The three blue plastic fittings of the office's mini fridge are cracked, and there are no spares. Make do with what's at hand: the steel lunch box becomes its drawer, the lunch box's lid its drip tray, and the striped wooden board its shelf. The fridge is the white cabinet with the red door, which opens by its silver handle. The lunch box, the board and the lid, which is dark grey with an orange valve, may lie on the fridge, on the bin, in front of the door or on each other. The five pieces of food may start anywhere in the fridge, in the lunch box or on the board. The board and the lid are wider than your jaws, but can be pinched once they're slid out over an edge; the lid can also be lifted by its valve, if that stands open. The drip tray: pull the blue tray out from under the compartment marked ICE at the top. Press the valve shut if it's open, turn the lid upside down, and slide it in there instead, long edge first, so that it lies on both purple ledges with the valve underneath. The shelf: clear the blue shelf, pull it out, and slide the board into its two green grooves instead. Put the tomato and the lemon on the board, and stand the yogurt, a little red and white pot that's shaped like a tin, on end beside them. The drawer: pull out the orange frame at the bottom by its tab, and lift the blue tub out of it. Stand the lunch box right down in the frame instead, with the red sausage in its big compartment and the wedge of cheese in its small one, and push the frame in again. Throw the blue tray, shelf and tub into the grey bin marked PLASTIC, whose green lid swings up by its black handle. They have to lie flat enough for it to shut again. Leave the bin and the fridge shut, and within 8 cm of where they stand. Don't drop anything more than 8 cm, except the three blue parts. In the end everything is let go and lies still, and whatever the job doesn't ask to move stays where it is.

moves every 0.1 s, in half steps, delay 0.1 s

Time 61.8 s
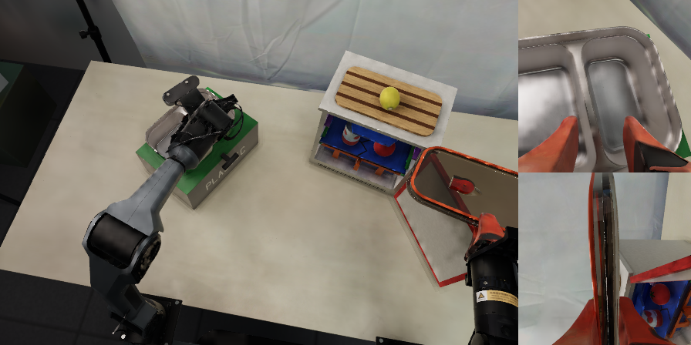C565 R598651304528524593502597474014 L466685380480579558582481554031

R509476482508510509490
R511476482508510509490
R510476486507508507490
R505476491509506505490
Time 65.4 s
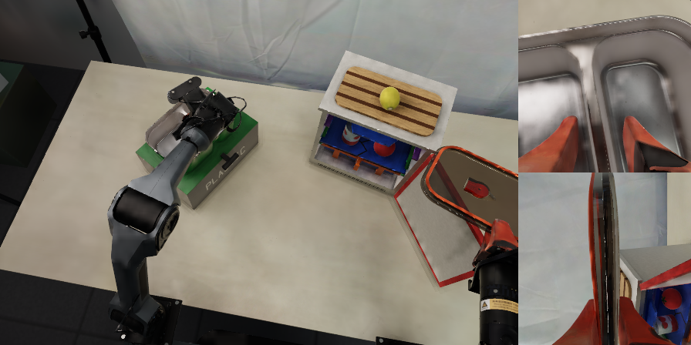C565 R600648301534522591494597478014 L461700387469584544579497561031

L490522512
L489524510
L489526508
L491522506
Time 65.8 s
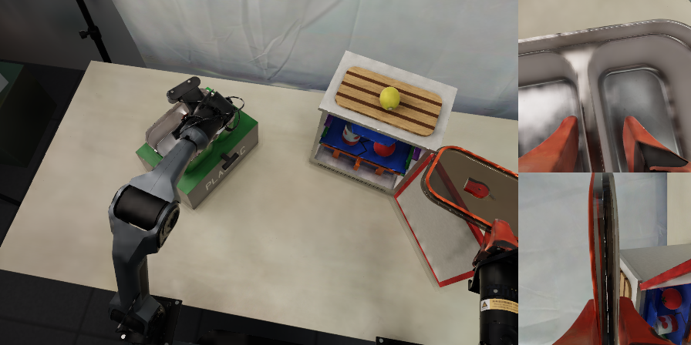C565 R600648301534522591494597478014 L460702388469584545579496561031

L492516503
L492512501
L494510501
L494510501
L494510501
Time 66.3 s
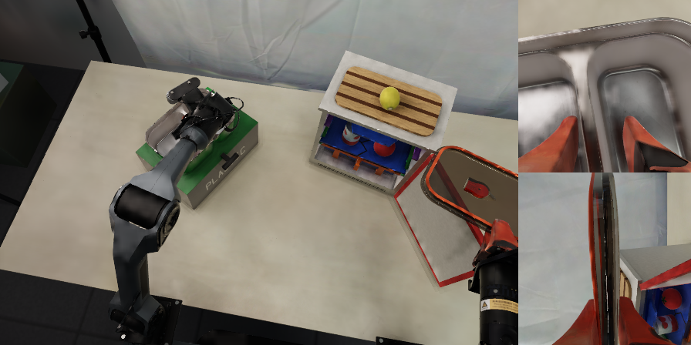C565 R600648301534522591494597478014 L460703389469584544579497561031

L494508499
L496504499
hold
hold
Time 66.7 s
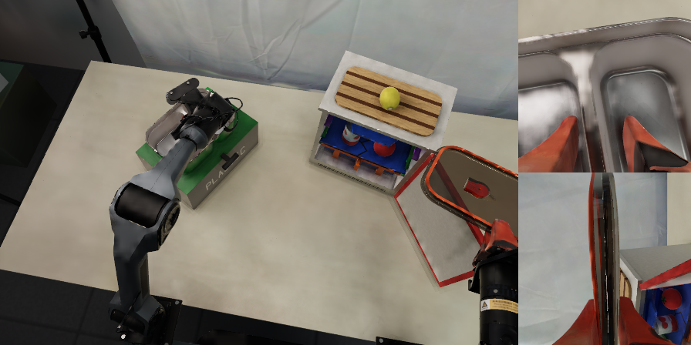C565 R600648301534522591494597478014 L459703389469584544579497562031

hold
L500502500498500500469
L500502500498500500469
L502502500500500500483
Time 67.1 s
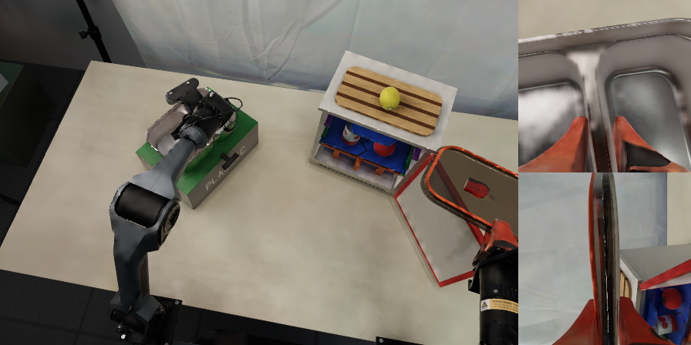C565 R600648301534522591494597478014 L459703389469584543578497562013

L502502500498500500488
L502502500498500500488
L502502500498500500488
L519470483500508502490
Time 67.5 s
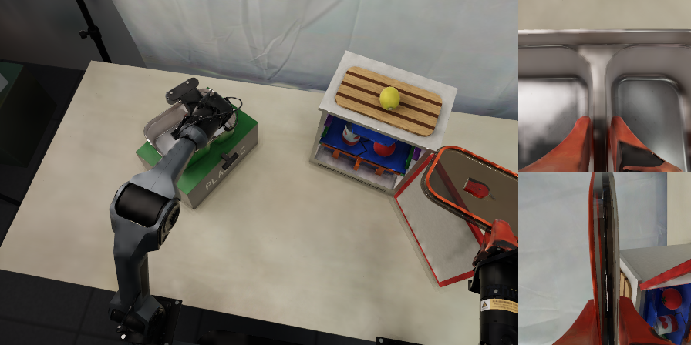C565 R600648301534522591494597478014 L459703389469584544578497562013

L539438467503514504490
L554438448505520505490
L563442439509524505490
L563454437513526504490
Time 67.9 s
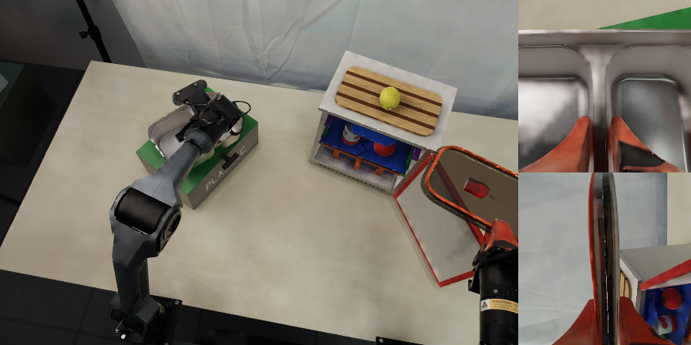C565 R600648301534522591494597478014 L466699382470585544584501555013

L542462459513518504490
L538464459514518502490
L541462453516522501490
L545462442516526501490
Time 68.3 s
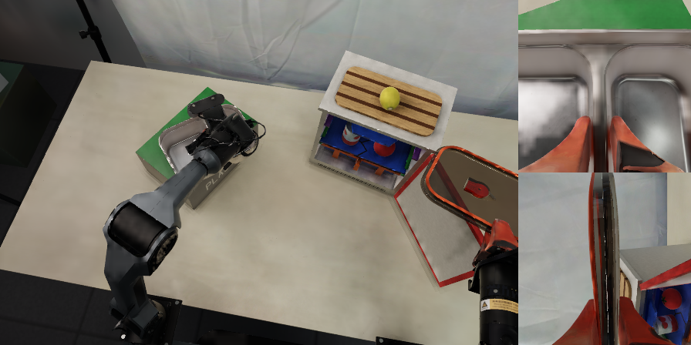C565 R600648301534522591494597478014 L473698372473583548589503545013

L538464457516520499490
L538470457516520497490
L538474449516524497490
L543476438516528499490
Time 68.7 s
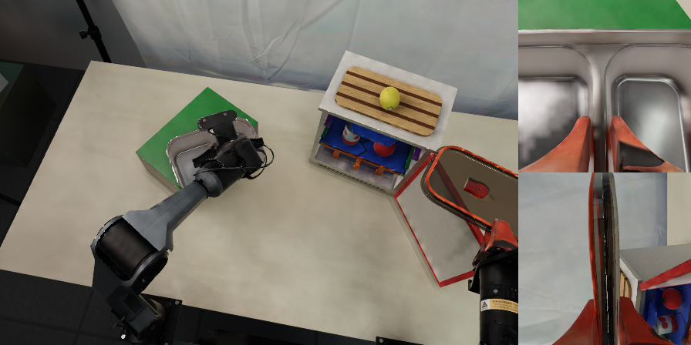C565 R600648301534522591494597478014 L480697363479582554594503533013

L535476456514522498490
L538482457513524496490
L543490454513526496490
L549498443513530496490
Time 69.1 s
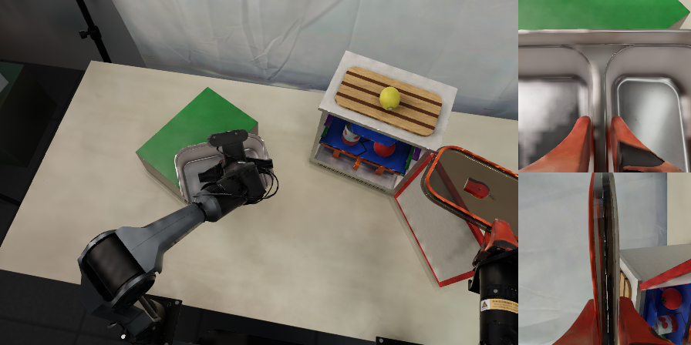C565 R600648301534522591494597478014 L486698353486580558598503519013

L539492463512522496490
L539496465509522494490
L544502460509526494490
L553510451509530494490
